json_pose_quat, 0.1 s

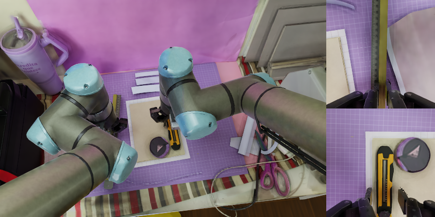R 467 -63 54, 0 -1 -100, -7 100 0, 46. L 451 140 43, 0 0 -100, 10 100 0, 13. Camera 149 2 779, 45 -5 -89, -10 -100 0
{"right": {"position": [0.467, -0.063, 0.054], "rotation": [0.002, 0.036, -0.999, 0.002], "gripper": 0.046}, "left": {"position": [0.451, 0.140, 0.043], "rotation": [0.001, -0.049, -0.999, 0.000], "gripper": 0.013}}

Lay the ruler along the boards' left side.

{"right": {"position": [0.468, -0.063, 0.069], "rotation": [0.000, 0.036, -0.999, 0.002]}, "left": {"position": [0.451, 0.138, 0.057], "rotation": [-0.001, -0.048, -0.999, 0.002], "gripper": 0.000}}
